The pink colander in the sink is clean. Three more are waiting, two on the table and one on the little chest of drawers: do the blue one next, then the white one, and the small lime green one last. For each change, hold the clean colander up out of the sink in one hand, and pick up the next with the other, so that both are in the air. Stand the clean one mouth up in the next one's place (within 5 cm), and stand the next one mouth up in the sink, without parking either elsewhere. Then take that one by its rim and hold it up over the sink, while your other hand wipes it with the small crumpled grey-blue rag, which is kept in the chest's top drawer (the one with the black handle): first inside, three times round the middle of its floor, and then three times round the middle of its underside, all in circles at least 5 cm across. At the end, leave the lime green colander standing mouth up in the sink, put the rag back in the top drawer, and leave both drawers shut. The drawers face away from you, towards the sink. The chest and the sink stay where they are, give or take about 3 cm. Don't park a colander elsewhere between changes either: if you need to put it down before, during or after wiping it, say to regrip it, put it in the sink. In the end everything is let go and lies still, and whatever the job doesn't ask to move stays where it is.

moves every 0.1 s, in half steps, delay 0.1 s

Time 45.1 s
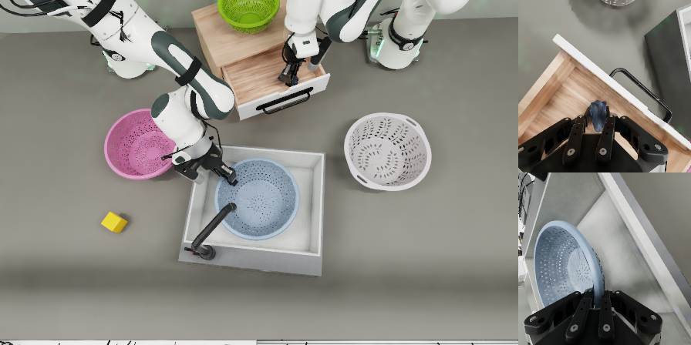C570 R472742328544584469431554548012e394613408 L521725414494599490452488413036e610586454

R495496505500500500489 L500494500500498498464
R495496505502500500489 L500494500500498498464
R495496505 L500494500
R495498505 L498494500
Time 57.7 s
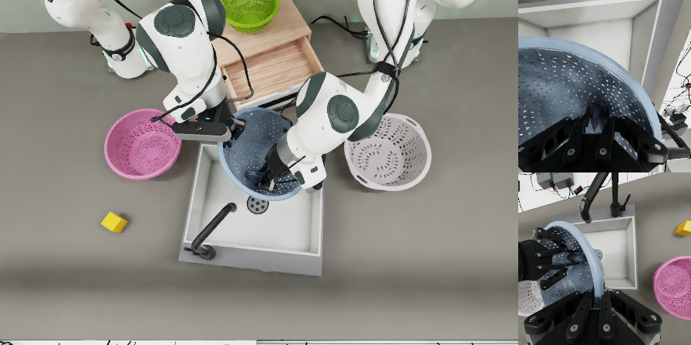C570 R474685336512598484402514513012e389594435 L495702317456590496481486403035e585610418

R500494498 L563538566
R500492498 L554532568
R501492496 L540524587
R501492496 L519516605
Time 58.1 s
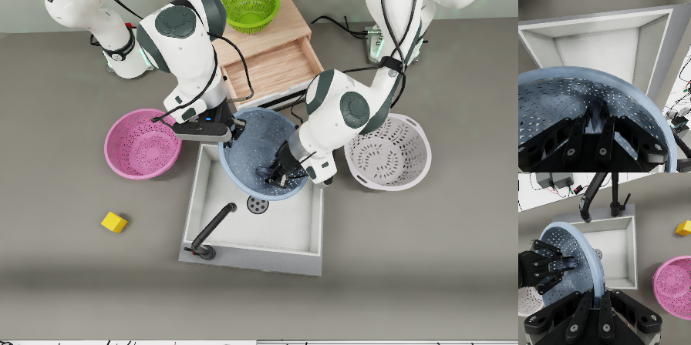C570 R474685336512598484402514513012e389594435 L501705322456590495481485403035e589605421

R499492496 L509512596
R499492496 L484502597
R499494496 L464492594
R499494496 L463492580
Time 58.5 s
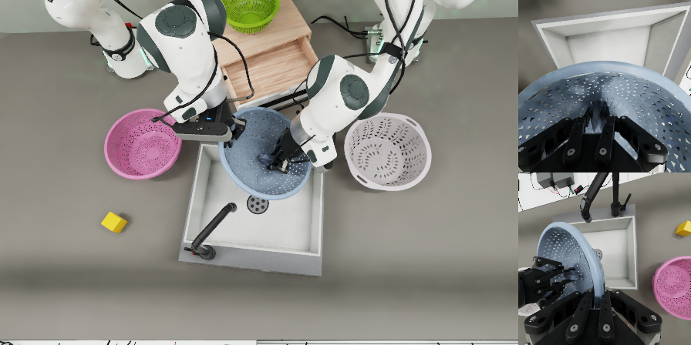C570 R474685336512598484402514512012e389594435 L501706332456589495480485403035e591601426

R498496498 L447486560
R498496498 L437480541
L444484528
L439482498
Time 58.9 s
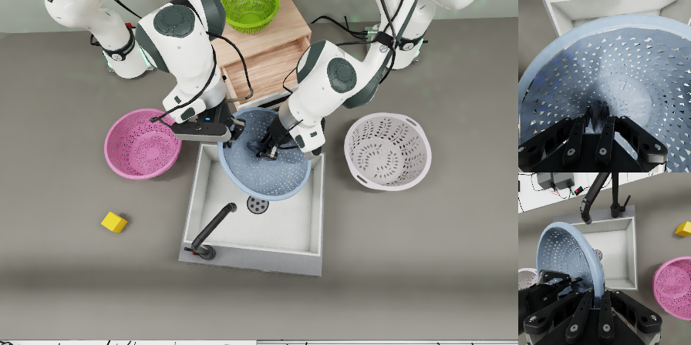C570 R474684335512598484402514513012e389594435 L494702339454589496480485403035e591599429

L434482475501498494490
R501504504 L442490464501498494490
R499508506 L453498438501498494490
R499512506 L466506416500496492490
